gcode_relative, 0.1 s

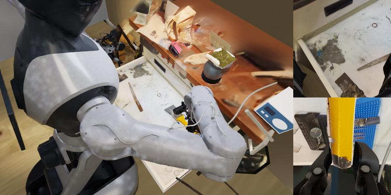R 387 -283 87, -1 -20 -98, 100 -5 0, 32. L 327 294 195, 76 -55 -34, -59 -81 0, 120. Camera -25 -457 933, 32 47 -82, 83 -56 0

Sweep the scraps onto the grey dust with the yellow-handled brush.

T1 G91 G1 X0.6 Y2.8 Z-4.4 A0.4 B0.3 C0.0 S0.0
T2 G91 G1 X0.0 Y0.0 Z0.0 A0.0 B0.0 C0.0 S120.6
